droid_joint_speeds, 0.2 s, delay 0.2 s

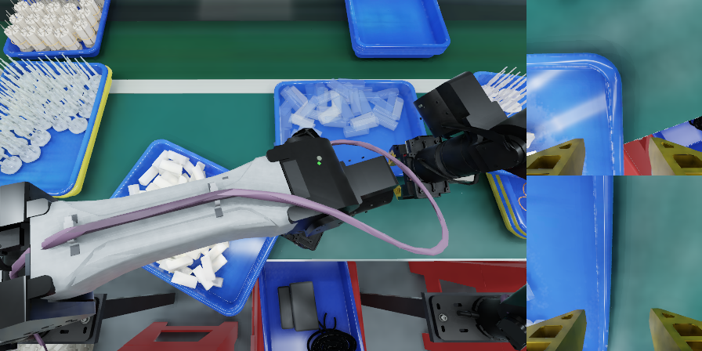R joints 29 84 51 -44 -1 113, 249 -256 74, 19 13 -97, -97 -9 -20, 41. L joints -72 139 130 -82 -7 -44, 161 -38 86, 12 5 -99, -47 -88 -10, 41. Camera 57 1 565, 36 0 -93, 0 -100 0

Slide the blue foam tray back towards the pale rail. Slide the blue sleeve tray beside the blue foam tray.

[-0.04, 0.05, 0.02, -0.02, -0.02, 0.00, 0.55, -0.03, 0.22, 0.36, -0.28, -0.02, -0.11, 0.56]
